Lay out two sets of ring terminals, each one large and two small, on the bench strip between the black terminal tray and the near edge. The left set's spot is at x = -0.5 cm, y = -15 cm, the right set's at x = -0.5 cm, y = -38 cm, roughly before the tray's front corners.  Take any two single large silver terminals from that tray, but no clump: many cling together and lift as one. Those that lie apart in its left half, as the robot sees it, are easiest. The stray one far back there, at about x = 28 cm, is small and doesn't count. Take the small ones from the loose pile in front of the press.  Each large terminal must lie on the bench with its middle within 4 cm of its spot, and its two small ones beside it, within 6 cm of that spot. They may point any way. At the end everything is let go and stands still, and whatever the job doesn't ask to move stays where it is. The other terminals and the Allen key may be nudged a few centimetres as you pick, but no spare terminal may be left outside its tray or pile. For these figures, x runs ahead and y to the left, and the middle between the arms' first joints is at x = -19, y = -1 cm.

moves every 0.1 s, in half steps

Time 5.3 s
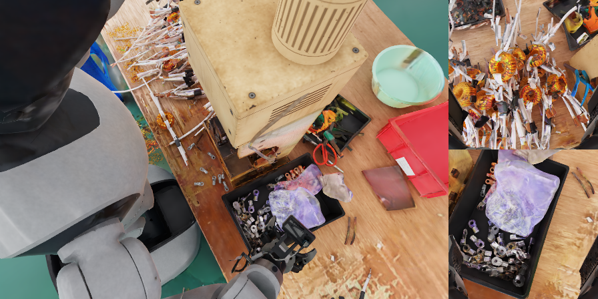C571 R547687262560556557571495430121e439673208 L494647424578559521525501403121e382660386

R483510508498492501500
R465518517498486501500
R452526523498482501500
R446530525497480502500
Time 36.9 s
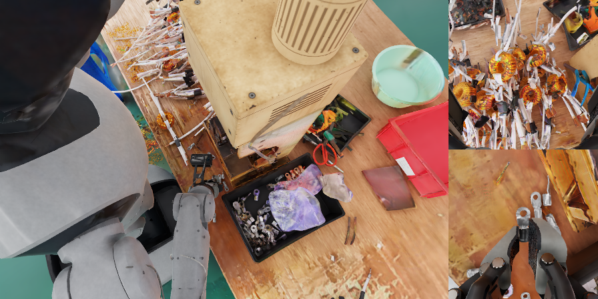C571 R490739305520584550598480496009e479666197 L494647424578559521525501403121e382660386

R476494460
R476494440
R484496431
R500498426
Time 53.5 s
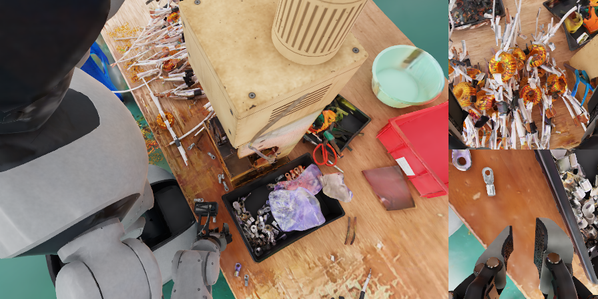C571 R499732264528587541595469501021e481634173 L494647424578559521525501403120e382660386

R477480580501494492500
R475482578499494493500
R477482580501494494500
R477482580501494494500
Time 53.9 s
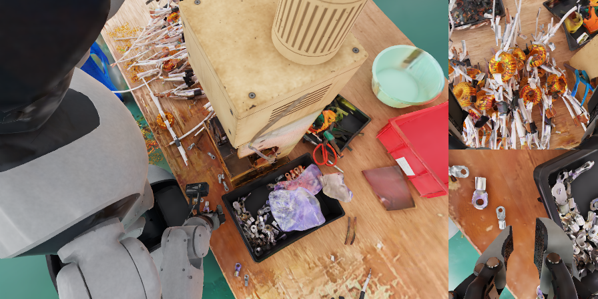C571 R494729278530586541593464507021e473651180 L494647424578559521525501403120e382660386

R478484581499492493500e462582558
R478488581499492493500e464578564
R485500578499494493500
R493510577498492494500
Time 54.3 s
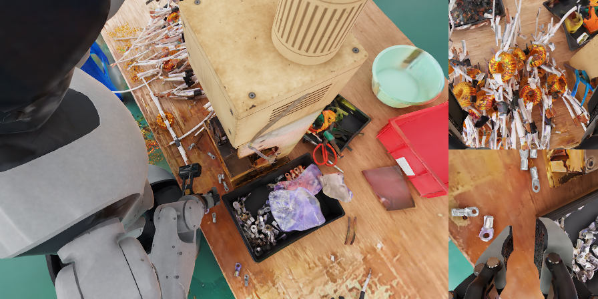C571 R491728292533585540590459514021e467664191 L494647424578559521525501403120e382660386

R497508548
R505514539500498497500
R511526533498496494500
R512526534498496494500
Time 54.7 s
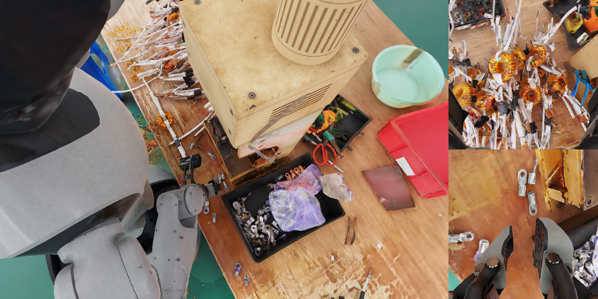C571 R493732300534585540588456517021e467670199 L494647424578559521525501403120e382660386

R507516522
R507514515499498498500
R507516512
R508514514499498498500
